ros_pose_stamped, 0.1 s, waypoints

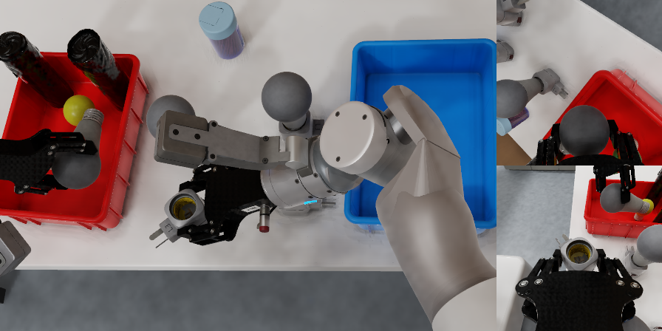R 522 19 135, -2 82 -57, 100 2 -1, 45. L 594 185 103, 23 -46 -86, -47 72 -51, 60. Camera 290 -214 870, 35 21 -91, 4 -98 -21
right_pose: {position: {x: 0.5219, y: 0.0194, z: 0.1352}, orientation: {x: -0.622, y: -0.632, z: -0.320, w: 0.334}}
right_gripper: {position: 0.0448}
left_pose: {position: {x: 0.5938, y: 0.1850, z: 0.1032}, orientation: {x: -0.268, y: 0.925, z: -0.263, w: 0.051}}
left_gripper: {position: 0.0599}

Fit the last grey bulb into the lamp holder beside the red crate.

right_pose: {position: {x: 0.5225, y: 0.0197, z: 0.1355}, orientation: {x: -0.623, y: -0.631, z: -0.321, w: 0.332}}
right_gripper: {position: 0.0000}
left_pose: {position: {x: 0.5767, y: 0.1411, z: 0.1625}, orientation: {x: -0.433, y: 0.837, z: -0.334, w: -0.029}}
left_gripper: {position: 0.0191}
